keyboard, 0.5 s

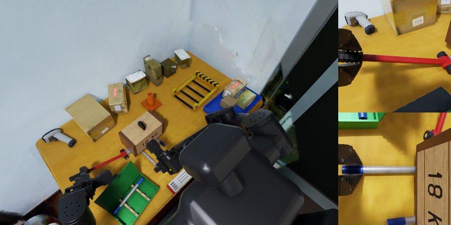R -54 984 322, -28 94 18, 68 7 73, 16. L -399 898 265, -40 72 57, 25 69 -68, 24. Camera 1002, 0 83 56, 100 0 0

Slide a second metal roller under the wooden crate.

R> a37 w37 i2 l2 x16 L> r1 x24
